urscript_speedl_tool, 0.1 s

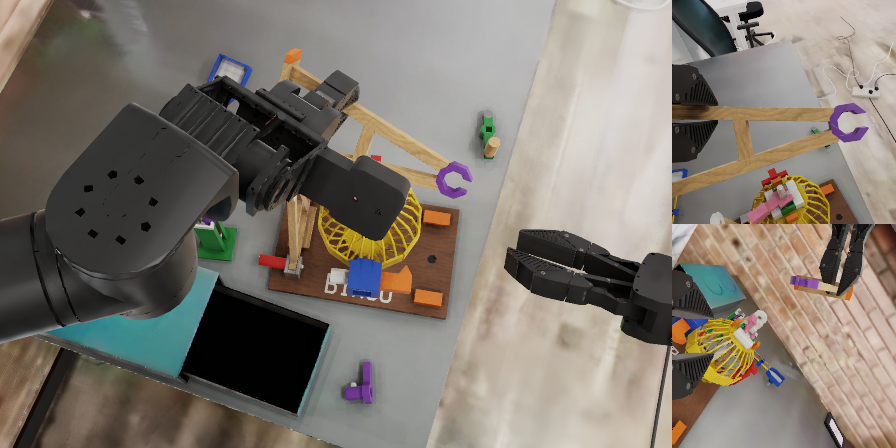R 207 750 232, -84 31 44, 54 48 69, 34. L 4 627 351, 30 70 64, -45 70 -55, 13. Camera 1013, 0 94 33, 100 0 0

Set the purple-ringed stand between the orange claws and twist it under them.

speedl(in_tool([0.168, -0.110, 0.003, 0.45, 0.49, 0.59]), a=5) # right
rq_move(175) # right
speedl(in_tool([0.000, 0.000, 0.000, 0.00, 0.00, 0.00]), a=5) # left
rq_move(255) # left
